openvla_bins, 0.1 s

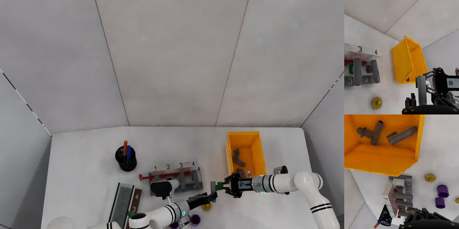R 193 268 1205, -69 20 70, 3 97 -25, 13. L 133 290 1152, 69 -10 72, 69 -21 -69, 33. Camera 1359, 0 -48 -88

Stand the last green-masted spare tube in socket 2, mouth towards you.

128 128 128 128 128 128 0 130 128 130 128 128 128 140
